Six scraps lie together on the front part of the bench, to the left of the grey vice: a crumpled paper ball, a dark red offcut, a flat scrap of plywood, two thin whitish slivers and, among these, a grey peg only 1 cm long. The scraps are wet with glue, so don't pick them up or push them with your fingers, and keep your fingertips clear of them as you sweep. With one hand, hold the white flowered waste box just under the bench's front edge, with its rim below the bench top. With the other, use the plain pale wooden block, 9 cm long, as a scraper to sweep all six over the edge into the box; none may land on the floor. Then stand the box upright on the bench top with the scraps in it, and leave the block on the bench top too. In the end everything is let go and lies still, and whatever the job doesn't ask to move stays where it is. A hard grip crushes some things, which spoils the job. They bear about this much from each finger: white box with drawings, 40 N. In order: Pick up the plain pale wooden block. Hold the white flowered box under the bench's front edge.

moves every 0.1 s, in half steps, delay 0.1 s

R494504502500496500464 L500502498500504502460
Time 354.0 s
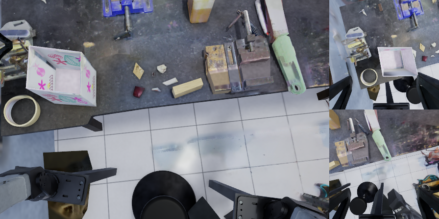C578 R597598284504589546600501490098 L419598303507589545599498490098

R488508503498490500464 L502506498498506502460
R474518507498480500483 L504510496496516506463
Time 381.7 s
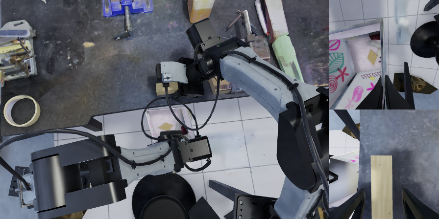C578 R507669303446584491486502599055 L509697263504597525509525404004

R494468504500498508500 L456428458488492495500
R498458504502498508500 L463412472486492491500
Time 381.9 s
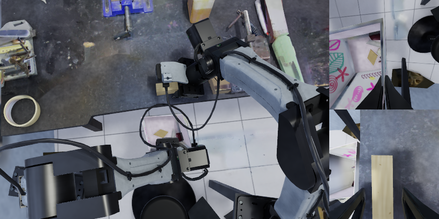C578 R508670302447584489486504599055 L505692259501597523509523403004

R499444512505498510500 L461410478484494491500
R495442520509498512500 L469440482488496495500
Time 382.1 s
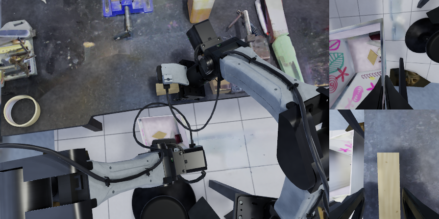C578 R509670300448585487486507599055 L503684257504598520510520403004

R501416526511498515500 L457428486484496495500
R507394526513496515500 L439408487482496499500
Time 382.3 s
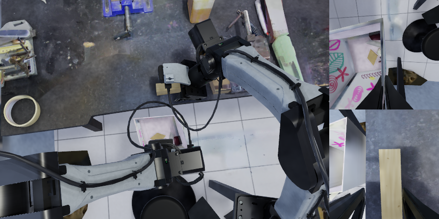C578 R510668300449585486487509599055 L501680256504598518511517402004

R505396528515496515500 L440394491482496495500
R498408530517494515500 L458400496485498489500
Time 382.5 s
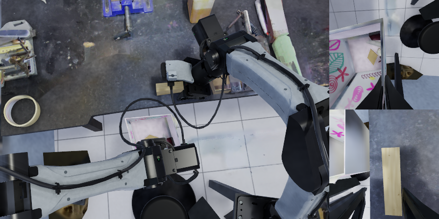C578 R512662301448584486488508599055 L495670256503599514513513402004

R497426524515494515500 L462414498484500493500
R495442520513494513500 L474438499488502495500
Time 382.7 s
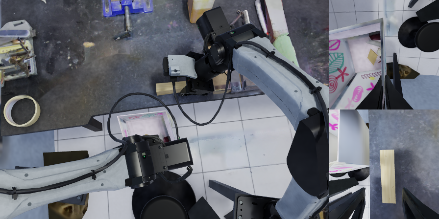C578 R512659301448584487487508599055 L491664256502599511514510401004

R493448518513496513500 L488432501491502490500
R489448517513496513500 L486420503491502490500
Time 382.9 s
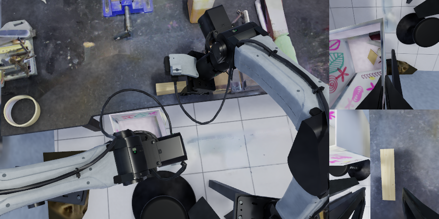C578 R513659302448584487487508599055 L489660256502600509513508401004

R489450517513496513500 L476408507491500490500
R489452517513496513500 L488424505493502488500
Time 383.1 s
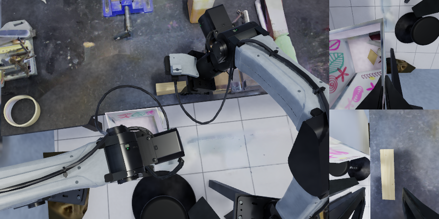C578 R513659302448584487487508599055 L486654257502600506514506401004

R489452517513496513500 L486428509493502488500
R489458515511496511500 L477426511490502492500
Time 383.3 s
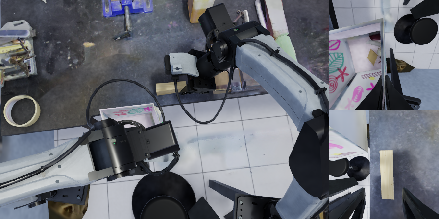C578 R512656303446583489486504599055 L485649257503600505514504401004

R494476510506498508500 L473422515490502492500
R496494502 L476426531495504488500
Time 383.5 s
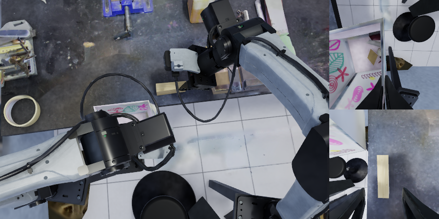C578 R511652304443582491485501599055 L482643259502600503515502401004

L470436543495504490500
R500504498 L465454556496506492500
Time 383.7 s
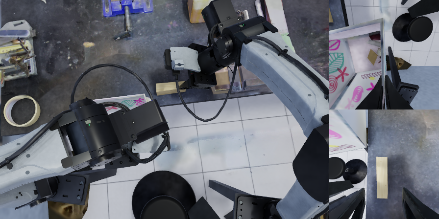C578 R511652304443581491485501599055 L480639263503600501517501401004

R500504498 L465468562498508492500
R500504498 L463484564498510492500
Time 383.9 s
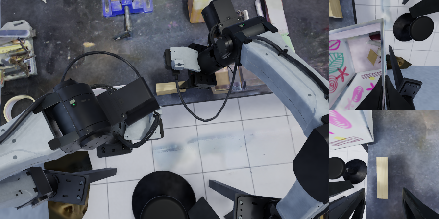C578 R511652304443581491485501599055 L477637269504600501517501402004

R502504498 L461494564498510494500
R502506498 L461502564496510494500
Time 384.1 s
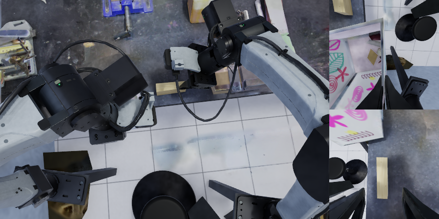C578 R511652304443581491485501599055 L472636275505600502518501402004

R502504498 L463508566496510496500
R502504498 L465512568496510494500
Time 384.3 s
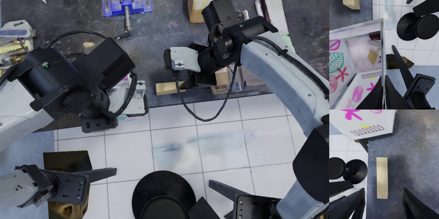C578 R511652304443581491485501599055 L468637281504600500518500402004

R502504498 L468510570498510494500
R500504498 L473512561498510494500
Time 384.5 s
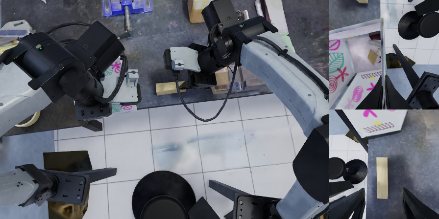C578 R511652304443581491485501599055 L464639287504600500518499402004

R500504498 L479516553498510494500
R502504498 L488522535498510494500
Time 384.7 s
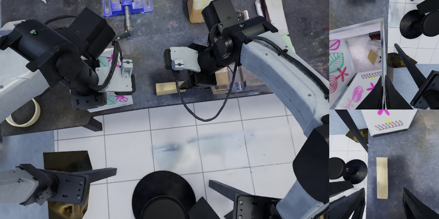C578 R511652304443581491485501599055 L462641292504600500517499401004

R502504498 L497528522498508492500
R500504498 L502526508498506492500
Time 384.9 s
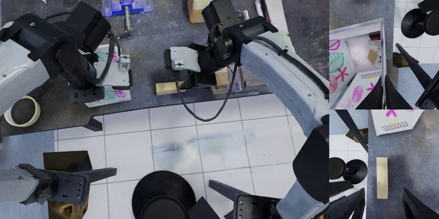C578 R511652304443581491485501599055 L462642296505600502515501401004

R500504498 L498530496494504496500
R502504498 L497528486490502497500
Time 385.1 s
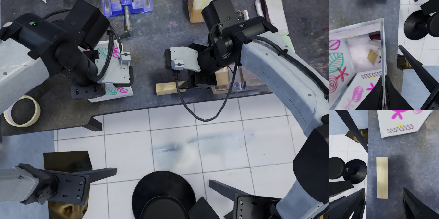C578 R511652304443581491485501599055 L462643297506600503514502401004

R502504498 L497522486490502497500
R502504498 L497516486492500498500
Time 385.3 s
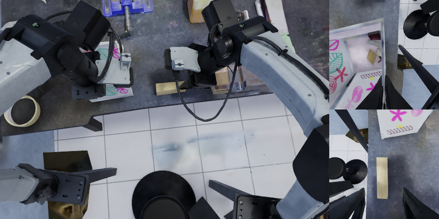C578 R511652304443581491485501599055 L462644297506600503513502401003

R500504500 L497516486492500498500
L497516486492500498537
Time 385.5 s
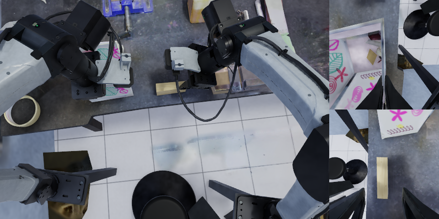C578 R511652304443581491485501599055 L462644297506600503513502401003

L497516486492500498537
L499512488492500498518
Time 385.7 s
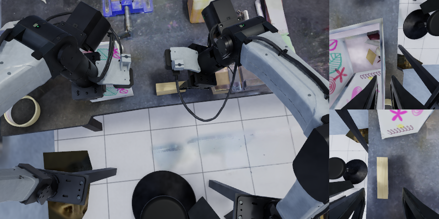C578 R511652304443581491485501599055 L462645296506600501513500401039

L500508494
L500504496
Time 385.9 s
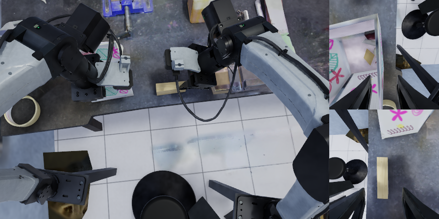C578 R511652304443581491485501599055 L462645295507600500513499401040

L500504496
L496490498
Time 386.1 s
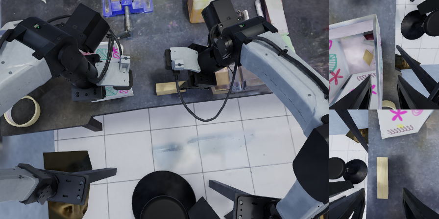C578 R511652304443581491485501599055 L462646295507600499513498401040

L492476500
L488454501
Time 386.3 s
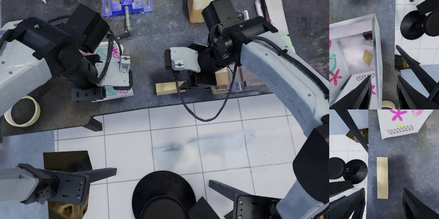C578 R511652304443581491485501599055 L461646294507600498514497401040

L490434507
L493428514510500495500
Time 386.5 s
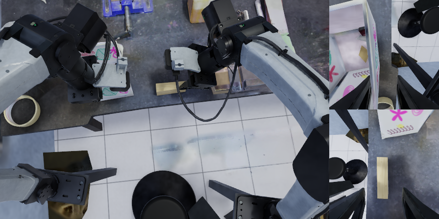C578 R511652304443581491485501599055 L459643293505600495514494401040

L497440514510500495500
L497444510510502495500
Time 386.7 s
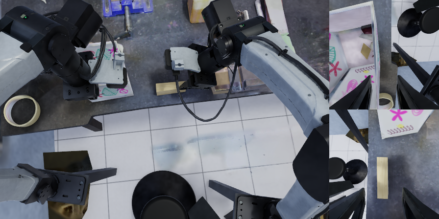C578 R511652304443581491485501599055 L458640294505600495514494401040

L497442510510502495500
L497444510510502495500
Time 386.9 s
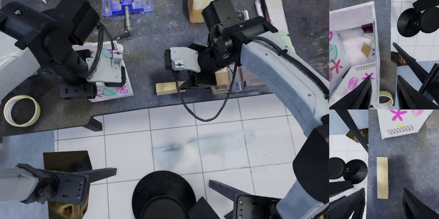C578 R511652304443581491485501599055 L458638294506600495514494401040

L497448510512500495500
L500452508510500497500
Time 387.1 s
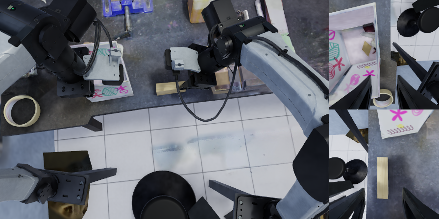C578 R511652304443581491485501599055 L458636294506600495514494401040

L498452506510500497500
L500456508512500497500
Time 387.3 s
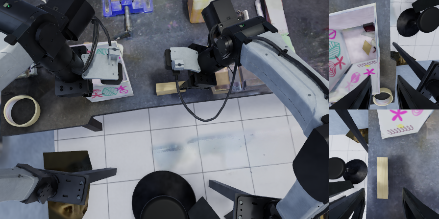C578 R511652304443581491485501599055 L457634294506600495514494401040

L498460508510500497500
L498458508510500497500
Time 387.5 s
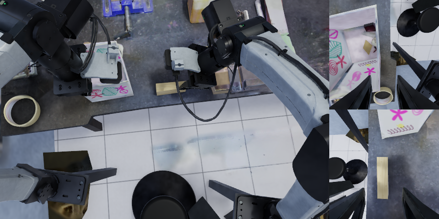C578 R511652304443581490485501599055 L457633294506600495514494401040

L498462508510500497500
L500468508510500497500
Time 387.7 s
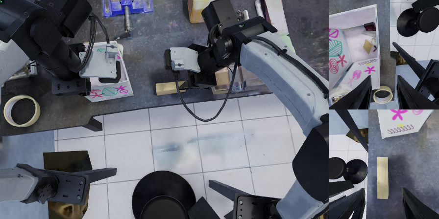C578 R511653304443581490485501599055 L457632294506600495514494401040

L500470506510500497500
L500470506510500497500
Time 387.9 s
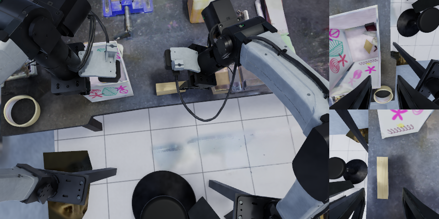C578 R511653304443581490485501599055 L457632294506600495514494401040

L500470506510500497500
L500476504508500496500
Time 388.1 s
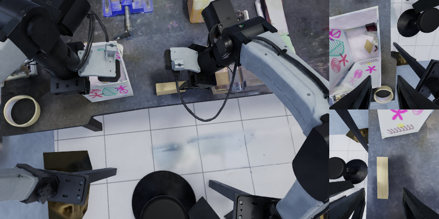C578 R511653304443582490485501599055 L457630295507600497513496401040

L500484502506500498500
L500494502
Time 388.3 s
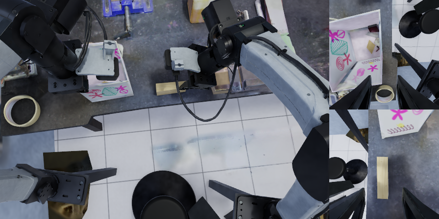C578 R511653304443582490485501599055 L457629295508600499513498401040

hold
hold
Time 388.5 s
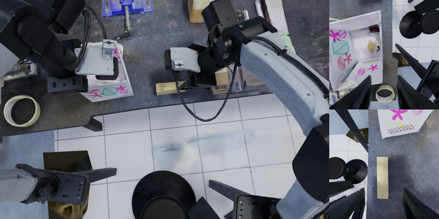C578 R511653304443582490485501599055 L457628295508600499513498401040

hold
hold
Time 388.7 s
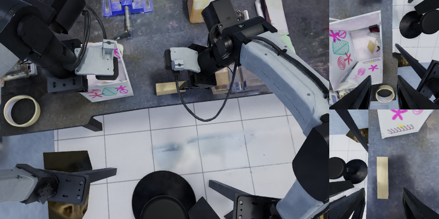C578 R511653304443582490485501599055 L457628295508600499513498401040

hold
hold
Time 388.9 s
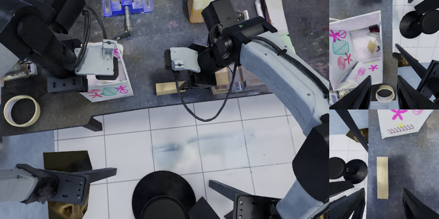C578 R511653304443582490485501599055 L457628295508600499513498401040

hold
hold
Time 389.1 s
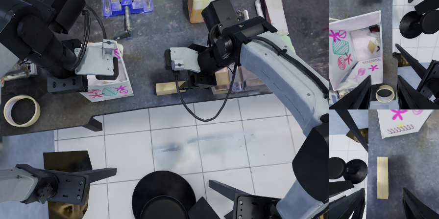C578 R511653304443582490485501599055 L457628295508600499513498401040

hold
hold
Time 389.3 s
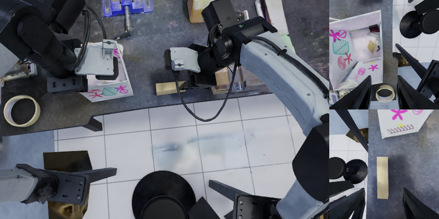C578 R511653304443582490485501599055 L457628295508600499513498401040

hold
hold
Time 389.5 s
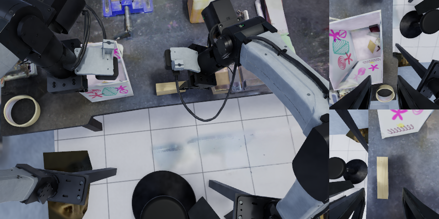C578 R511653304443582490485501599055 L457628295508600500513498401040

done
